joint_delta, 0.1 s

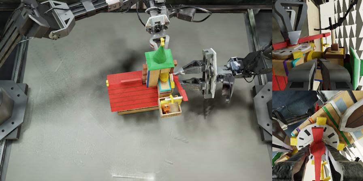R joints -36 15 67 -47 -84 -48, 70 -108 128, -16 99 0, -60 -10 -80, 26. L joints 30 50 -42 -70 105 23, 87 -60 193, -94 -22 -27, -29 6 95, 2. Camera -267 12 839, 38 0 -92, 1 -100 0

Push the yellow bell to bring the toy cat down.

R503500503506500450474 L523535454495521481501
